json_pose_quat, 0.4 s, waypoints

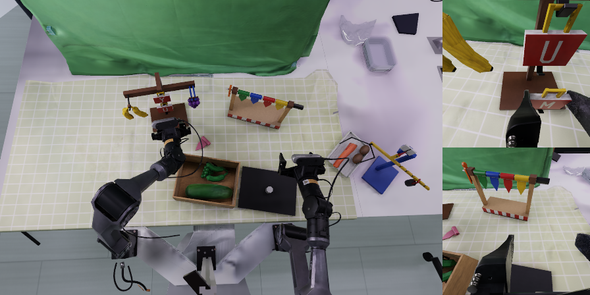R 255 -313 194, 83 -1 -56, -1 -100 1, 96. L 430 127 90, 84 12 -53, 15 -99 1, 55. Camera 22 1 1045, 30 -7 -95, -4 -100 6
{"right": {"position": [0.255, -0.313, 0.194], "rotation": [0.006, 0.884, 0.000, 0.467], "gripper": 0.096}, "left": {"position": [0.430, 0.127, 0.090], "rotation": [0.033, -0.871, -0.066, -0.485], "gripper": 0.055}}

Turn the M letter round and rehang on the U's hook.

{"right": {"rotation": [0.007, 0.884, 0.001, 0.467], "gripper": 0.097}, "left": {"position": [0.431, 0.133, 0.094], "rotation": [0.040, -0.866, -0.073, -0.494], "gripper": 0.045}}
